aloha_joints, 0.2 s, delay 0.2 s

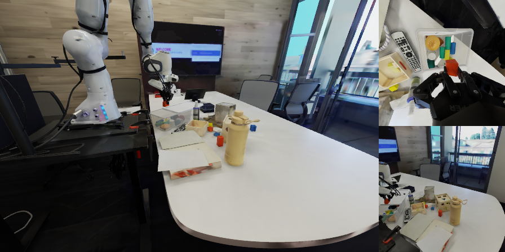R joints -8 18 37 -154 27 176 -31, 361 234 193, 1 26 -97, -51 83 22, 31. Camera 199 -831 448, 28 88 -39, 95 -31 0
[-0.139, 0.320, 0.654, -2.693, 0.464, 3.076, -0.537, 0.35]

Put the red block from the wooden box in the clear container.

[0.021, 0.459, 0.617, -2.731, 0.466, 3.338, -0.492, 0.00]
